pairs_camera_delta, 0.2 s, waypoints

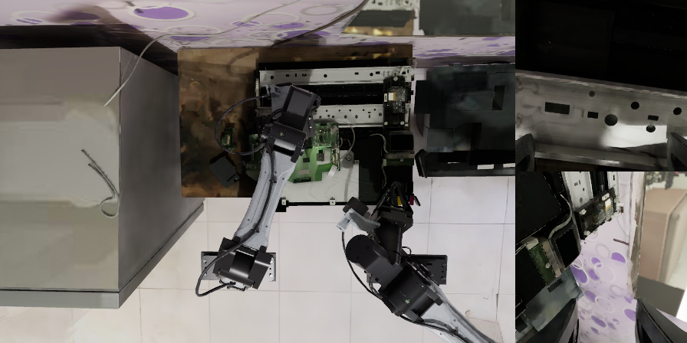R 293 44 891, 24 -87 44, 6 -43 -90, 37. L 66 -123 1018, 3 -27 96, 98 -16 -7, 86. Camera 1118, -7 12 -99

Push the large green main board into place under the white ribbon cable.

R: position x=+0 y=+0 z=+0 grip=+1 | L: position x=+6 y=+40 z=+1 rotation rx=-0.9 ry=+1.0 rz=+0.5 grip=-1
